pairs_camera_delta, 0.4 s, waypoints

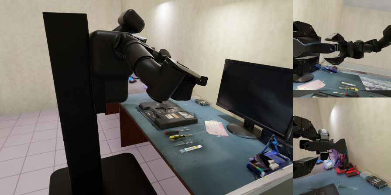R 186 -140 1143, 3 -25 97, -16 95 25, 56. L 206 -150 1190, 37 29 -88, -15 96 25, 43. Camera 500, 0 -95 -32

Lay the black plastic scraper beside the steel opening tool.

R: position x=-8 y=-8 z=+16 rotation rx=+0.4 ry=-0.7 rz=-0.2 grip=-40 | L: position x=+0 y=+0 z=+0 rotation rx=+0.0 ry=+0.0 rz=+0.0 grip=-43
